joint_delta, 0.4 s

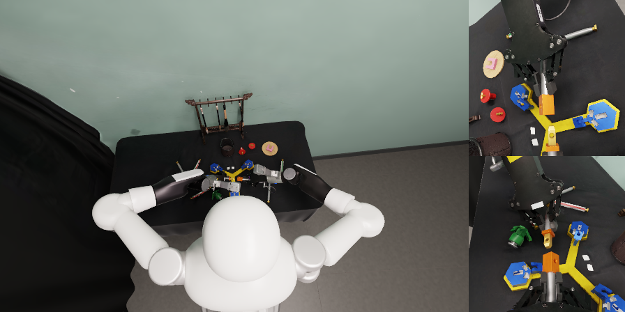R joints 69 60 -96 -98 55 -1 32, 409 -58 132, 17 87 -47, 98 -17 5, 12. L joints -93 46 113 -113 -31 31 -20, 422 43 131, 36 -46 -81, -86 18 -48, 12. Camera 0 -2 1267, 44 0 -90, -5 -100 -2

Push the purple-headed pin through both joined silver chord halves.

R488534486427377464376488 L468441485614426474337488
